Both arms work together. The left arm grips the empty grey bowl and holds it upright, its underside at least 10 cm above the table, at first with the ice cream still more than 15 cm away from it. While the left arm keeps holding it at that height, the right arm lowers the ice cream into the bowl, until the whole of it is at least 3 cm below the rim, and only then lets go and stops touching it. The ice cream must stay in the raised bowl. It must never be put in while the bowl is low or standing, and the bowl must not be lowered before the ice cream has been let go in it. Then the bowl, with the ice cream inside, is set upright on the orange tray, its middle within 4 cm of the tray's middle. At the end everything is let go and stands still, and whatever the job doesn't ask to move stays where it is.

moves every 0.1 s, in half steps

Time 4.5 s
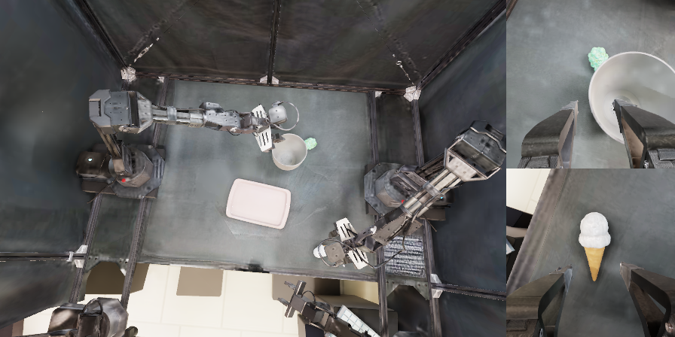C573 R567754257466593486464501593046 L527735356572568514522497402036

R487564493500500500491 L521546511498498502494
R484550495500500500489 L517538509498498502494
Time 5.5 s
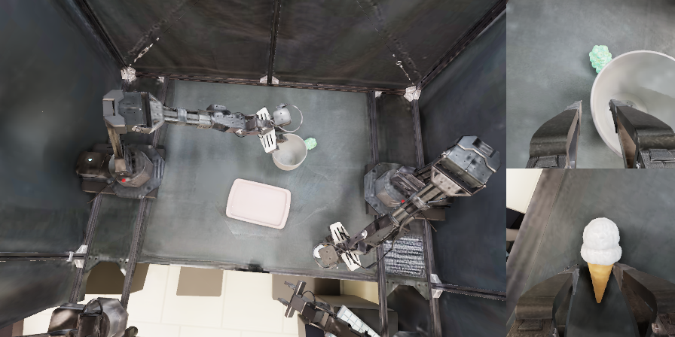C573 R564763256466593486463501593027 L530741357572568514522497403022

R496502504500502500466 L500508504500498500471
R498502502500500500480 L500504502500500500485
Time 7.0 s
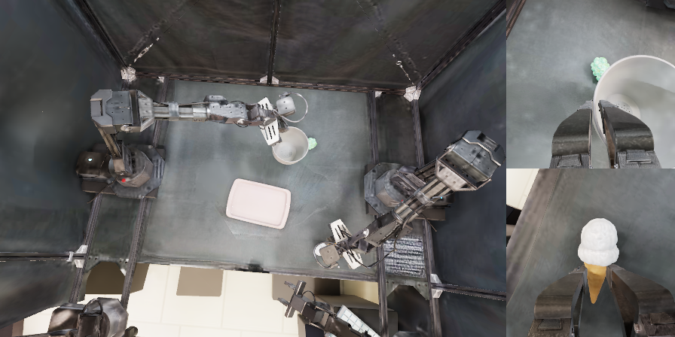C573 R564757258466594490459495591015 L530724357569571514524496403006

R484414497521470511490 L497356490500500494495
R484412495523466510490 L495372486500502494495
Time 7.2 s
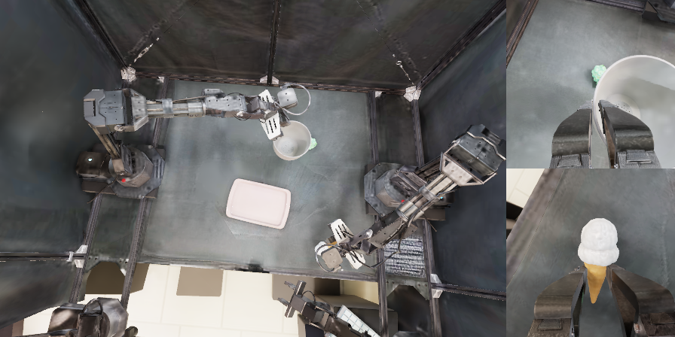C573 R563751259465593494451487586015 L529714358569571515525496403006

R482412497523464508490 L490388473499504492495
R480412497523462506490 L483396461499506492495
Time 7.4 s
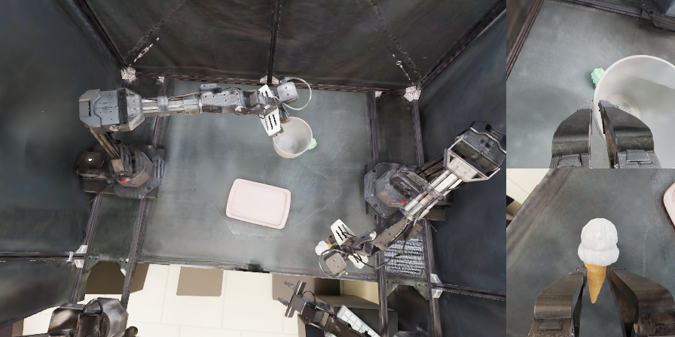C573 R561745260464593497441480578015 L528707357569571514525496403005

R476414502522464504490 L476416442499510492495
R474414504522464504490 L471434426500512494495
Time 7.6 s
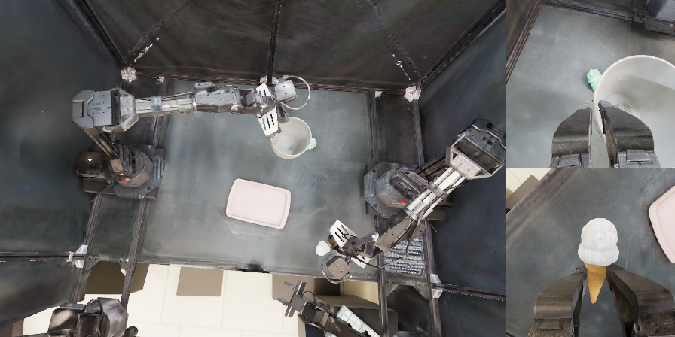C573 R560739261464593501432473569015 L527702353570570513522495403005

R469412508522464502490 L464460414498514494495
R465410513524464498490 L456484411498516496495
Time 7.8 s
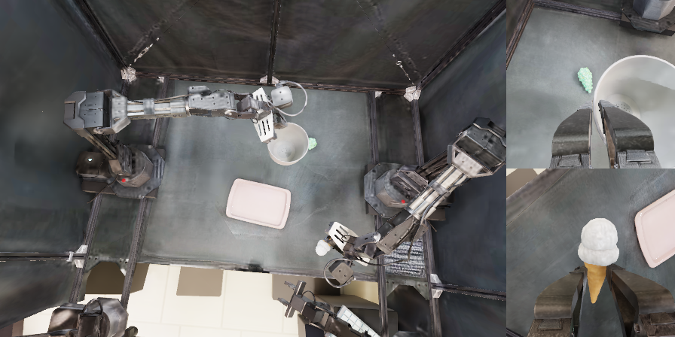C573 R558732262464593504424468557015 L524700347571570510518495402005

R455404521526460496490 L447502402498518496495
R450398526526456494490 L442512390498522496495
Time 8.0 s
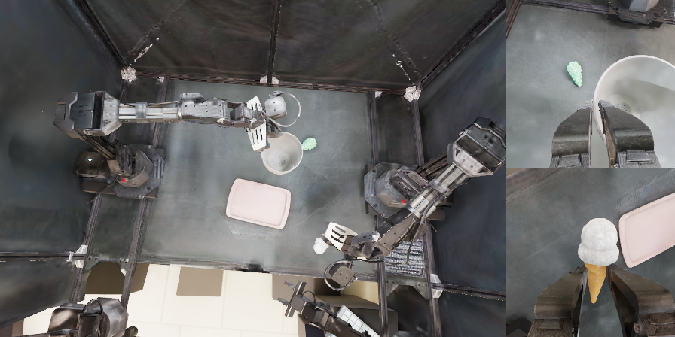C573 R554725264465593508416465542015 L520702339571570506513495401005

R438390534527448488490 L437522380498524496495
R431388539529442484490 L435526376496526496495
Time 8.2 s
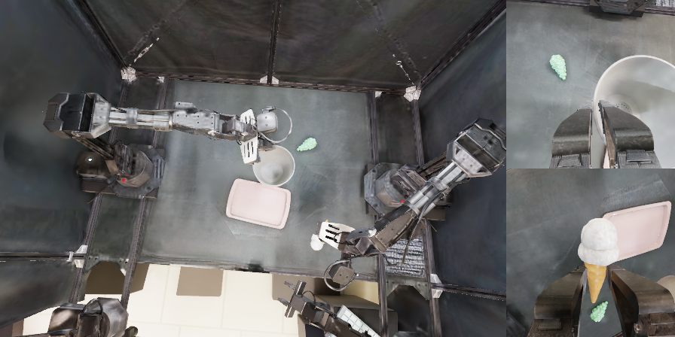C573 R548716268468594511409466522015 L515705329572569500506494400005

R423392544529438480490 L444524394496524496495
R419396548525436478490 L454520411498520498495
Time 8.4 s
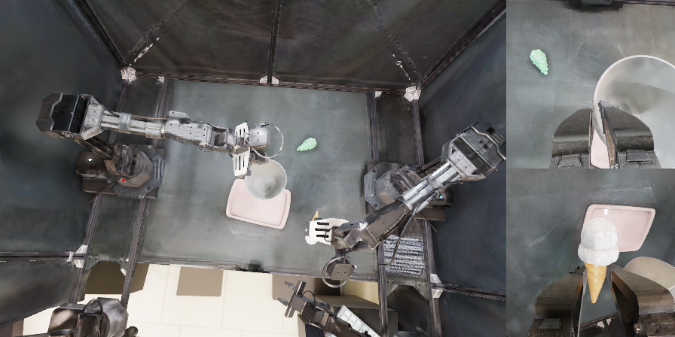C573 R541708272472595514404472499015 L511708320572569495499493400005

R413406550520436476490 L470508448498512498495
R410412555516436477490 L482498473
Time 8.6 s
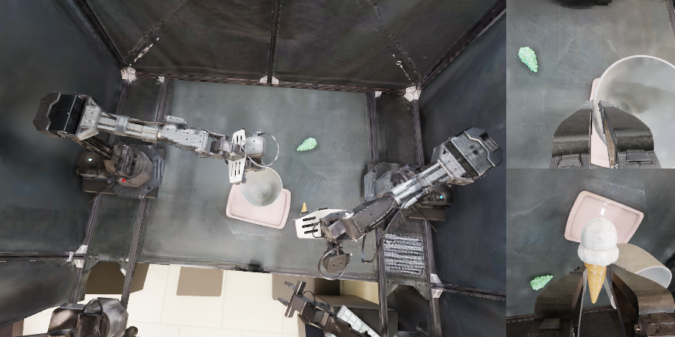C573 R533700277476596516405480476015 L509709316572569492496493400005

R408428557512432477490 L491494489
R406438559510430477490 L493492492
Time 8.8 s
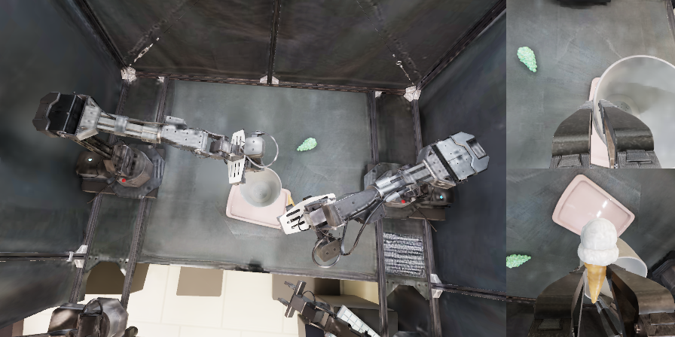C573 R524695282481597516412490454015 L508709316572569492496493400005

R408456559507432479490 L495492492
R410468557505432482490 L493492492
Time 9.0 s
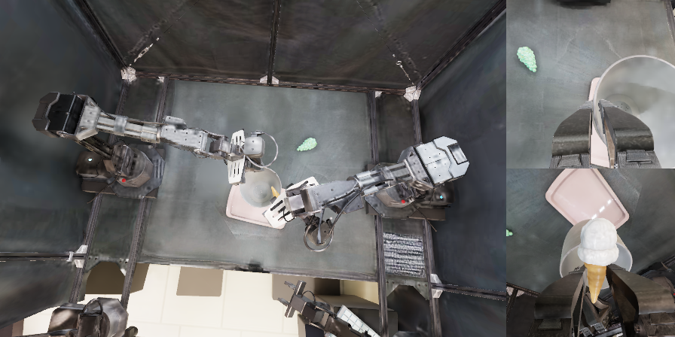C573 R515693288485598515424498435015 L508709316572569492496492400005

R423482548501454488490 L496494494
R437488539500476496490 L498496494
